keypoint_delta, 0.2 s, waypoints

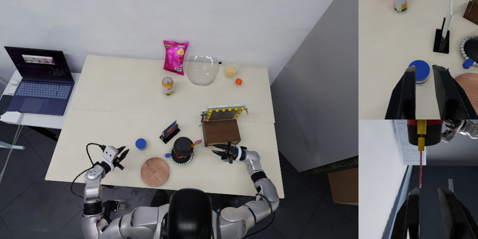R 165 809 219, -96 -18 19, -19 -4 -98, 20. L -228 826 218, 53 42 74, 81 0 -58, 17. Camera 1001, 1 92 40, 100 -1 0

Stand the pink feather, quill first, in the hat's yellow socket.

R507499499502502507499501498 L500500500504500497496500503
